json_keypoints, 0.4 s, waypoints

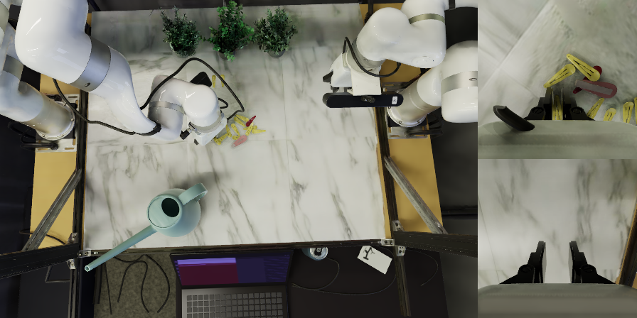R 31 -304 126, 0 0 -100, -1 -100 0, 25. L -64 64 20, 0 0 -100, 67 -74 0, 10. Camera -310 -8 967, 17 -1 -98, -4 -100 0
{"right": {"points": [30.7, -303.3, 246.1, 31.1, -281.1, 126.1, 30.8, -326.1, 126.2]}, "left": {"points": [-64.0, 64.4, 139.9, -53.7, 53.3, 20.0, -73.8, 75.4, 19.9]}}

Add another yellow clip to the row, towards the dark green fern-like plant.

{"right": {"points": [30.6, -303.3, 246.1, 31.0, -281.5, 126.1, 30.8, -325.7, 126.2]}, "left": {"points": [-34.7, 71.0, 173.5, -25.9, 66.4, 53.5, -43.6, 75.7, 53.6]}}
